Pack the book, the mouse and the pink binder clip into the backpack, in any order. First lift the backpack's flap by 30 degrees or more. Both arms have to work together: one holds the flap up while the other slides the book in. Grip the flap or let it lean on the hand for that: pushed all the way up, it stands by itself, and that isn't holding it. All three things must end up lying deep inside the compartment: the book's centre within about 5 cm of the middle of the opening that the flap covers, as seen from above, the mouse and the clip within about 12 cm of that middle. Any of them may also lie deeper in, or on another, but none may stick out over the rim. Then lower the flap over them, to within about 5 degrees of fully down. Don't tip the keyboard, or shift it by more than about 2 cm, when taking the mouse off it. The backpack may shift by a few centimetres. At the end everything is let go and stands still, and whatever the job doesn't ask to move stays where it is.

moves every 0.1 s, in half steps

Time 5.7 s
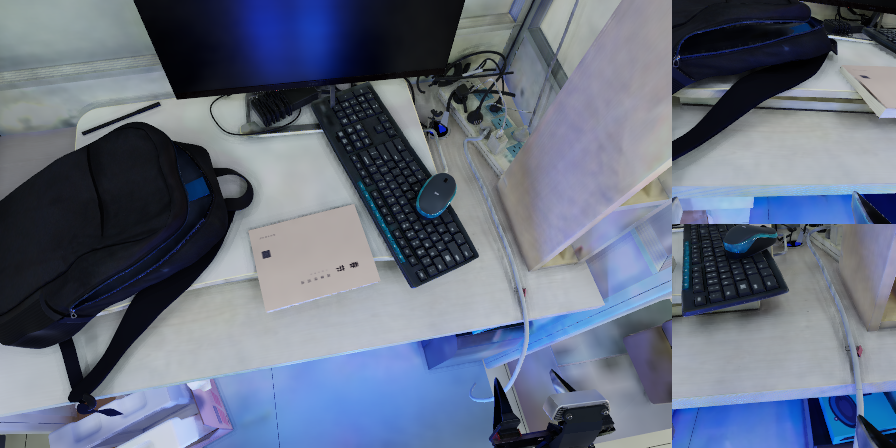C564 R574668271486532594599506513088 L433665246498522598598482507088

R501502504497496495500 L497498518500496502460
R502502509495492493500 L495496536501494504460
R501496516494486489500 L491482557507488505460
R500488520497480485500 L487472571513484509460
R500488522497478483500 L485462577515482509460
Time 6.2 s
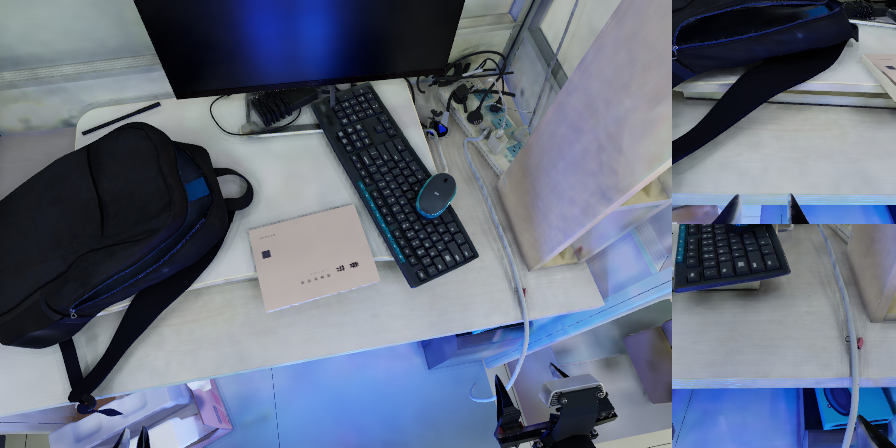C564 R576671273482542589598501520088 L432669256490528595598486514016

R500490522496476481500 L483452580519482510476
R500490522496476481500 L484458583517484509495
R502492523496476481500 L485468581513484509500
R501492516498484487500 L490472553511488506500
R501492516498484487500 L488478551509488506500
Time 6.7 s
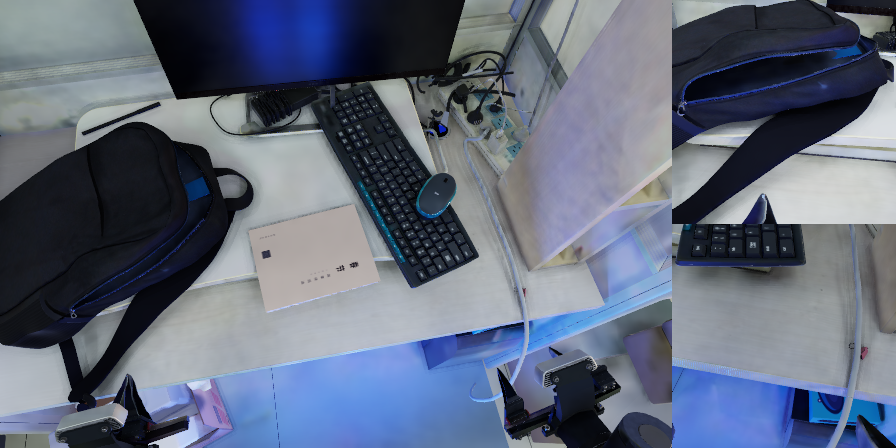C564 R577671277475550583594492533088 L429664271478522595596491525000

R503494519495482485500 L484486564507486507500
R504496521493478482500 L484484574506484509500
R500498512496484487500 L489484549507490507500
R500502512494482487500 L485490548505490507500
R503502517491480484500 L480496561505486507500
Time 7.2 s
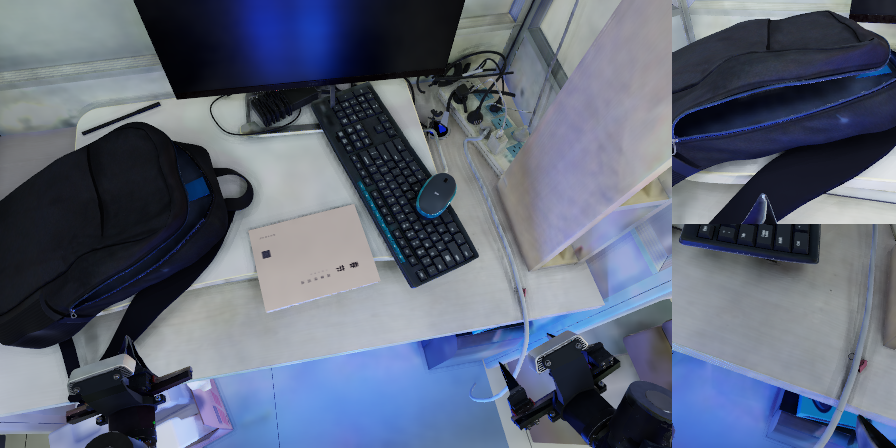C564 R578672281470559575587484547088 L426664287467518592594496535000

R504502519489478482500 L477494569504484509500
R506504522488474479460 L479494557505486507500
R508506524484470475460 L481496545505488507500
R508508524483468472460 L489496524503494505500
R510510522483468472476 L494492509
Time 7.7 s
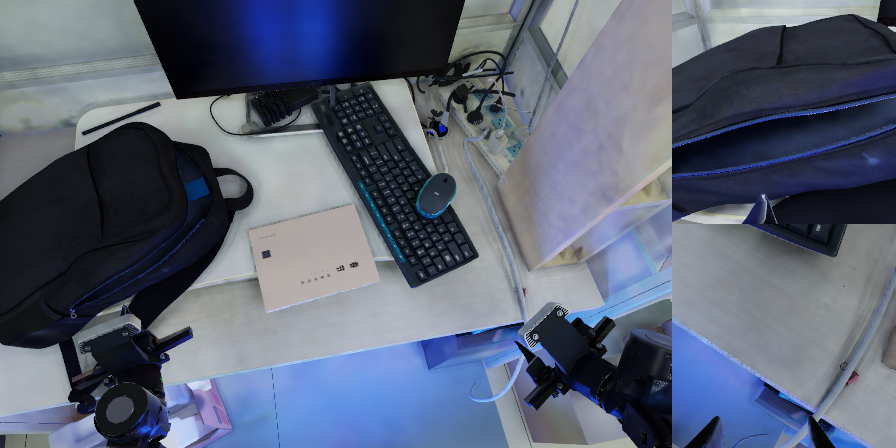C564 R581673288468573560571476566037 L422666297458516589591500542000

R512514523483468472489 L497490504
R512514523481468472500 L499490504
R512512521481468472500 L502490502
R513512519481468472500 L502492502
R515514517481468472500 L500492502
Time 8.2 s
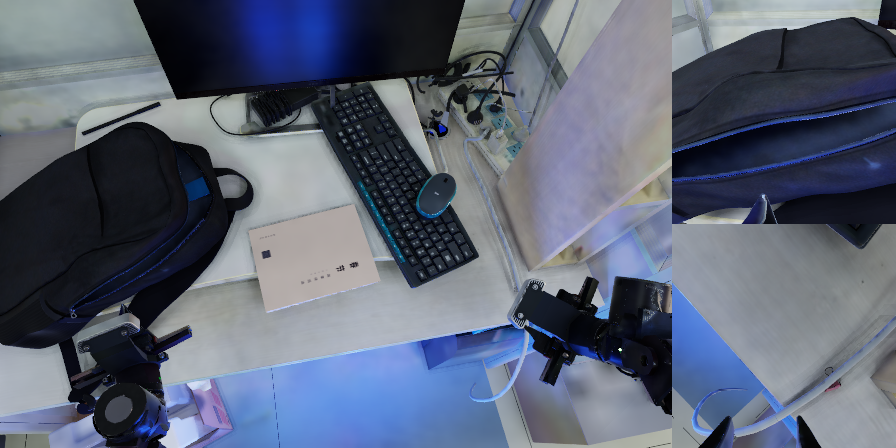C564 R584676295472586543550474583031 L422665297458515589591500542000

R515514517479468472500 L500494502
R515514517479468472500
R515512517479468472500
R517514516479468472500
R518514514479468472500
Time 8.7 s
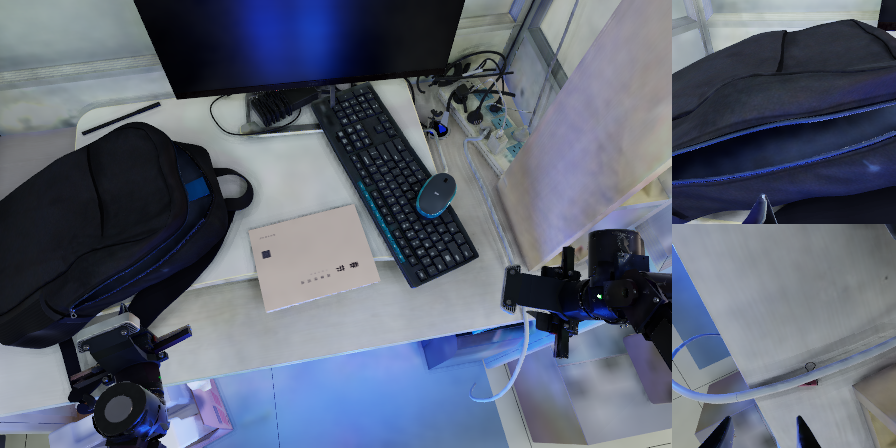C564 R588679302484596524522480595031 L422665298458515590591500542000

R518514514479468472500
R518512514479468472500
R520512512479470472500
R520512510479470472500
R514506503483480483500
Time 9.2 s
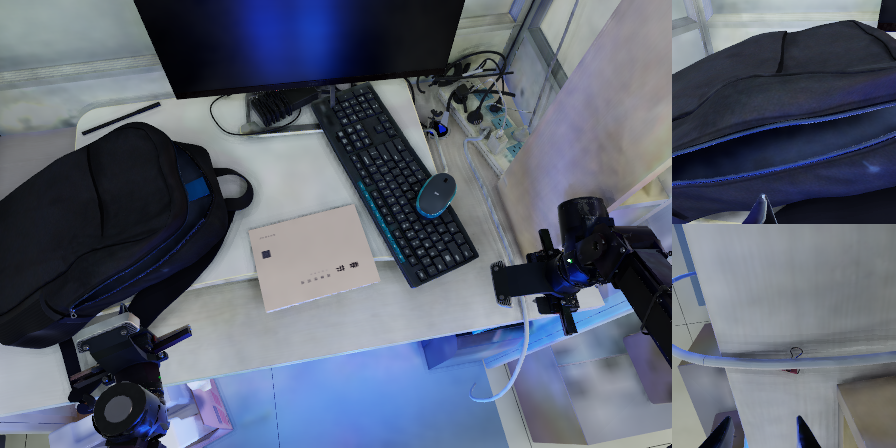C564 R593683308503600507493493600031 L422664298458515590591500542000

R512506500488486488500
R512504500490488490500
R511504504490490490500
R508502500491492492500
R506502499495494495500
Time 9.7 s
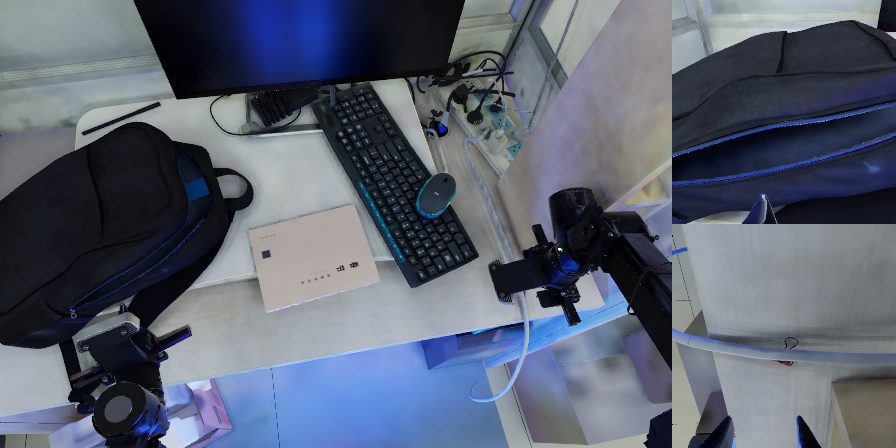C564 R595685310509600503486499599031 L422664298458515590591500542000

R508504500496496497500
R510504502
R508502501
R506500499
R505498497
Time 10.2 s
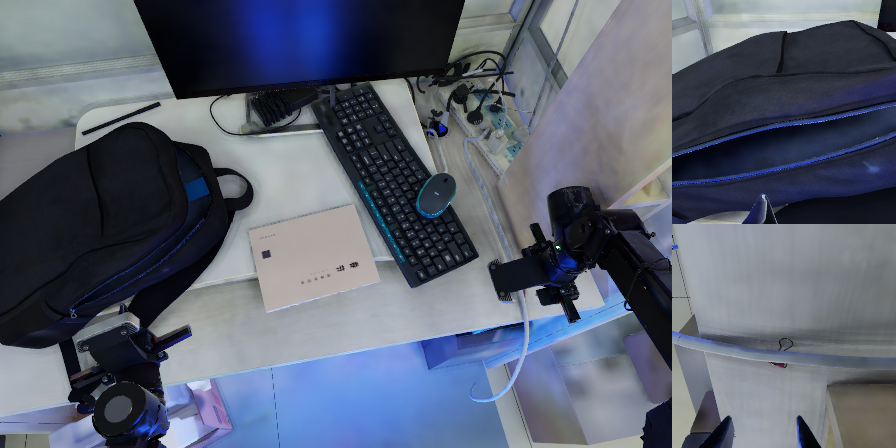C564 R595686311509600502484499599031 L422664298458515590591500542000

R505498497
R505498495
R505498495
R505498495
R503498494
R503498494
R503498496
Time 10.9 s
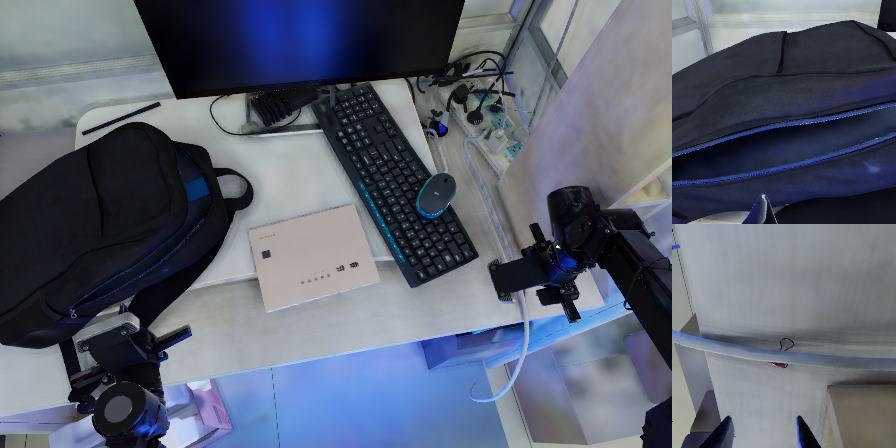C564 R595686311509600502484500599031 L422664298458515590591500542000

hold
hold
hold
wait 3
R500504500500504498500 L497500507
R502508502500506498500 L493500517
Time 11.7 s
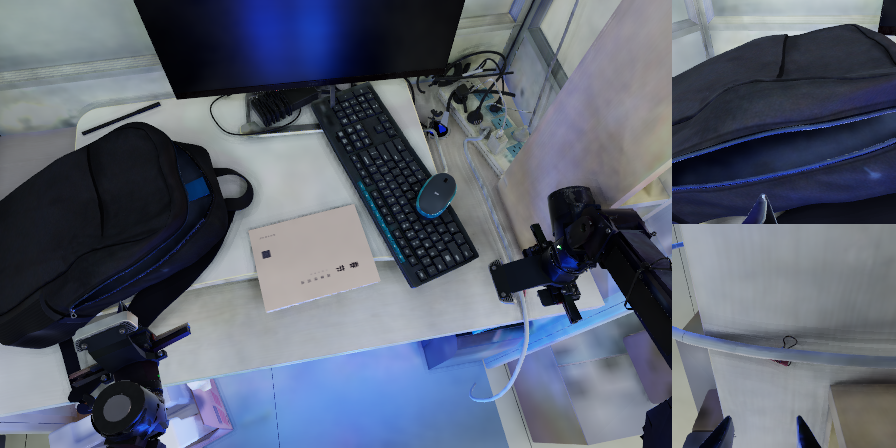C564 R596686311510599501484500599031 L421663299457514589590499543000

R503518505501514494500 L485504536
R503528507501520492500 L481512547
R501536504502522490500 L480510553
R497536504504522491500 L482504552
R501532506503518493500 L486492544
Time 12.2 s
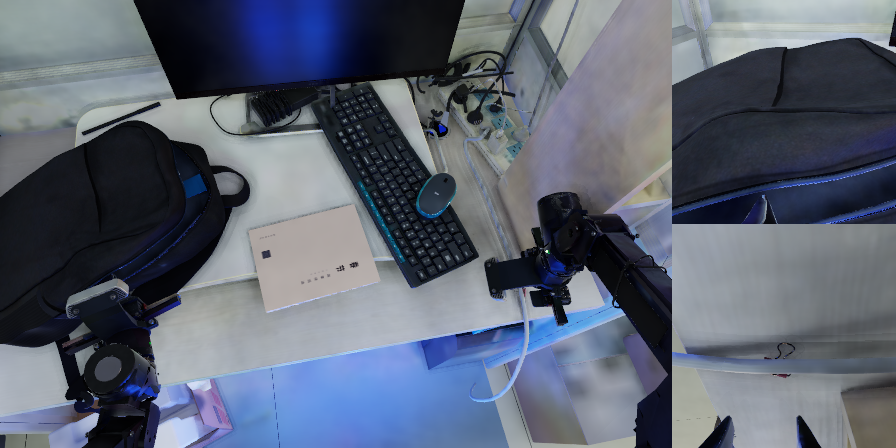C564 R597691311515599500497500600031 L416663309457513589590499544000

R501532506503516496500 L487482538498502500500
R499530506502512498500 L488474530501500494500
R501528504502510498500 L491468525504500491500
R501524504502506498500 L489464516505500485500
R499522504 L486456512510498481500
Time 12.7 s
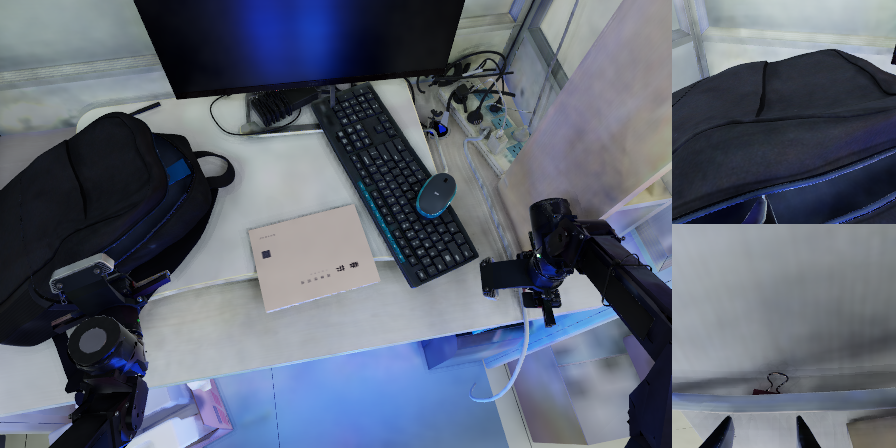C564 R597697312516599500505499600031 L413656316457515589590494544000

R500520502 L482454507512496478500
R500518502 L481456504513496476500
R500512502 L478460500511496474500
R498508502 L480466498509498475500
R498506502 L490482498505500483500
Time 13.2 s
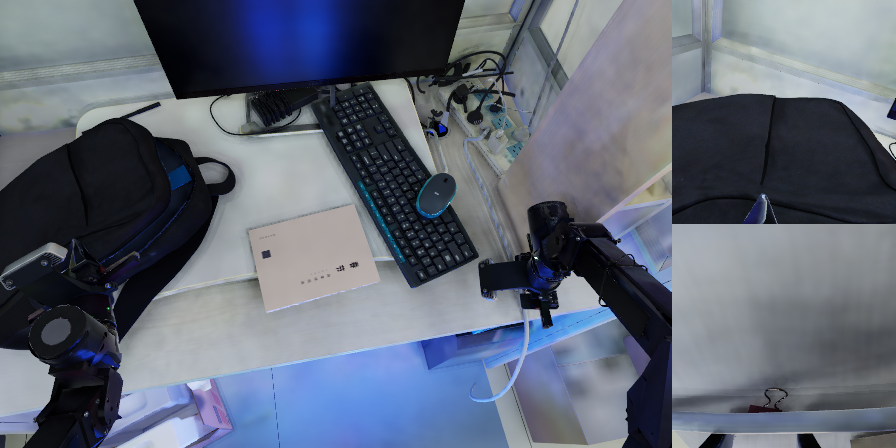C564 R597699312516599501505499600031 L408645317456513589585474546000

R498506502 L490490498503500486500
R498506502 L490490498502500488500
R498506500 L488486498504500491500
R500504500 L490488498504500491500
L492492499501502492500
